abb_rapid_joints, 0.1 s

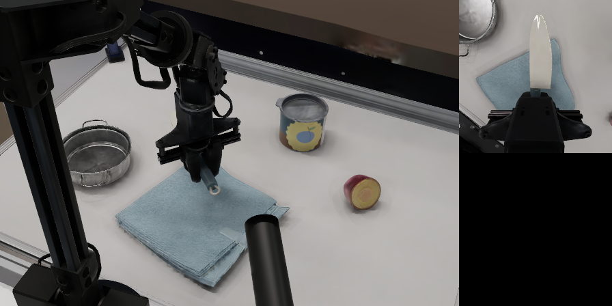R joints 6 1 37 1 52 -46, 250 22 63, 1 -2 -100, 76 -65 2, 13. Camera -202 -229 537, 68 32 -66, 43 -90 0
MoveAbsJ [5.9,1.0,36.7,1.4,51.5,-46.0], vmax, fine, tool0;
g_MoveTo 13.4;

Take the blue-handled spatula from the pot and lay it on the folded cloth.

MoveAbsJ [-1.4,5.1,39.3,-1.9,48.0,-48.6], vmax, fine, tool0;
g_MoveTo 0.0;
